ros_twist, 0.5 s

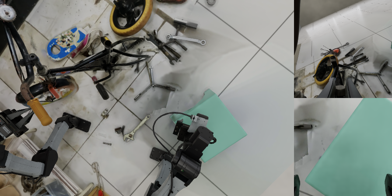R 274 -352 294, 44 0 -90, 3 -100 1, 98. L 153 227 512, 81 -56 -15, -58 -75 -32, 13. Camera 365 -247 1096, -6 15 -99, 32 -93 -16

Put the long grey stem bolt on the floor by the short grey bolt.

right_twist: {linear: {x: 0.000, y: 0.000, z: 0.000}, angular: {x: 0.00, y: 0.00, z: 0.00}}
right_gripper: {position: 0.098}
left_twist: {linear: {x: 0.039, y: -0.127, z: -0.171}, angular: {x: 0.20, y: 0.63, z: -0.60}}
left_gripper: {position: 0.000}
